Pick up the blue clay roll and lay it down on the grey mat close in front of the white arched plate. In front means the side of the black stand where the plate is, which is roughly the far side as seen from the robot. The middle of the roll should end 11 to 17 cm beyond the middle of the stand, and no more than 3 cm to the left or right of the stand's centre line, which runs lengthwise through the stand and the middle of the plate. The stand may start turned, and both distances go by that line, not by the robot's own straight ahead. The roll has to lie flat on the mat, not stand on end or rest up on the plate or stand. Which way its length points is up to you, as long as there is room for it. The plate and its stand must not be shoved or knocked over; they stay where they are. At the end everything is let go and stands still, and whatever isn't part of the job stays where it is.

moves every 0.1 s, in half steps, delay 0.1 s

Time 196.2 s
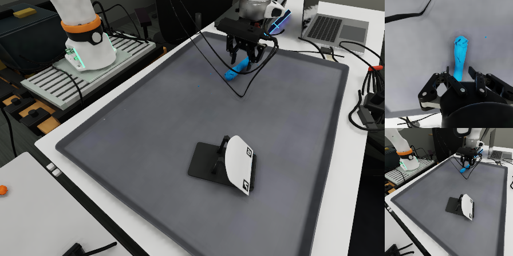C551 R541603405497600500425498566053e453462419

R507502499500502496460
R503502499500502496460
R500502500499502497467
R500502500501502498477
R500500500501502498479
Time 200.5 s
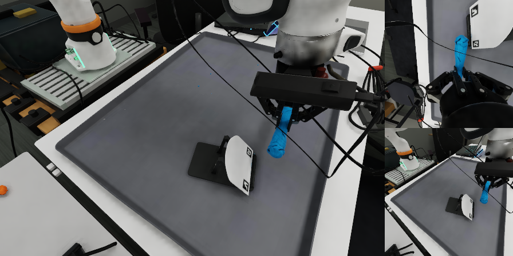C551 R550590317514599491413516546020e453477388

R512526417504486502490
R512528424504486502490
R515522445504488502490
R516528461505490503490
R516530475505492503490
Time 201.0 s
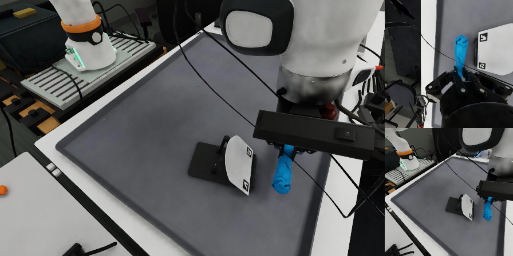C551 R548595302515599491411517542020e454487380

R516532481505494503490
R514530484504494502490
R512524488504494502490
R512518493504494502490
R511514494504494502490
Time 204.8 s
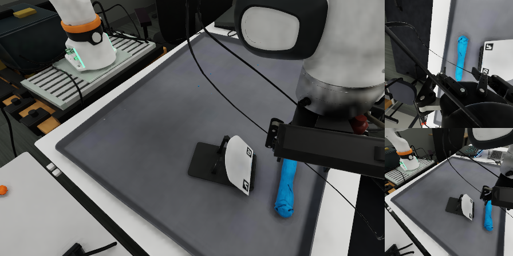C551 R552584296516599494409517539088e454493377

R479466497
R477496498
R477502498
R480498495
R483492494
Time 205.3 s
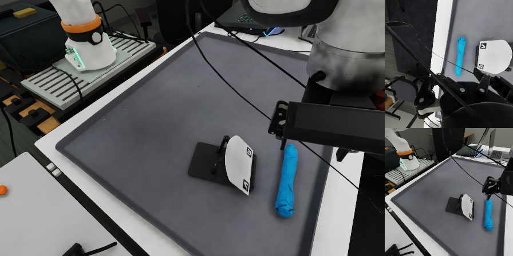C551 R550581296515599495409516539088e453488378

R489488495
R492488498
R496492500
R497496501
hold
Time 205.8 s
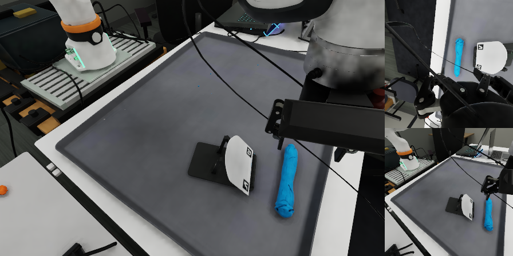C551 R549579296515599494410516540088e452487378

hold
R502504496
R502502496
R503502495
R503502495
R504502497
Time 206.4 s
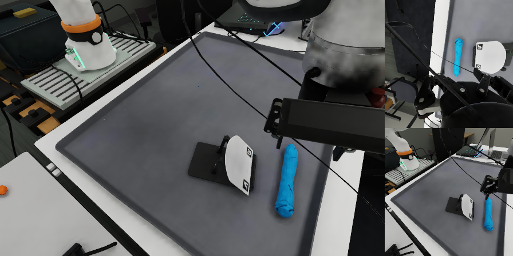C551 R548579296514599494410515540088e452487378

R504502497
R504502497
hold
hold
hold
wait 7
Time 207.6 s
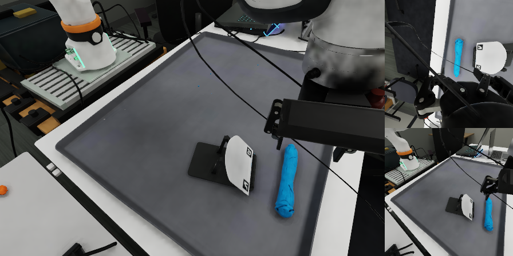C551 R549580295514599494410516540088e452487378

hold
hold
hold
hold
hold
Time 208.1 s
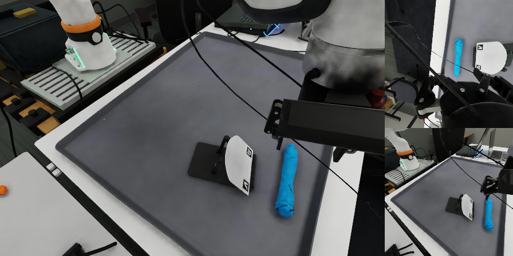C551 R549580295514599494410516540088e452487378

done
